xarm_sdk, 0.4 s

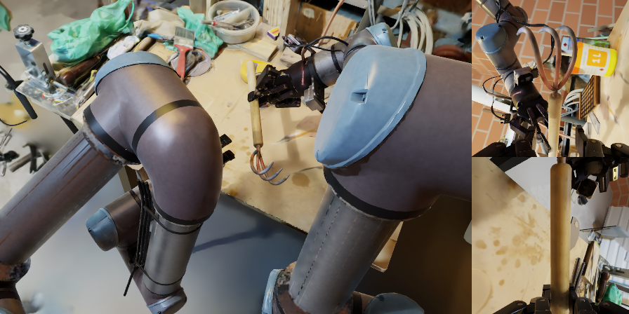R 533 -134 155, 14 73 -67, 5 67 74, 22. L 397 -61 148, 58 -81 11, -6 -18 -98, 47. Camera -117 -13 861, 57 -8 -82, -5 -100 6
right.set_servo_cartesian([532.7, -134.0, 155.4, 131.8, 3.1, 172.0])
right.set_gripper_position(213)
left.set_servo_cartesian([396.7, -60.9, 148.1, -83.4, -8.5, -145.6])
left.set_gripper_position(460)

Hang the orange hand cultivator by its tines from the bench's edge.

right.set_servo_cartesian([533.0, -134.7, 156.0, 131.8, 3.2, 172.0])
right.set_gripper_position(0)
left.set_servo_cartesian([414.7, -90.4, 153.2, -83.4, -8.5, -145.6])
left.set_gripper_position(462)
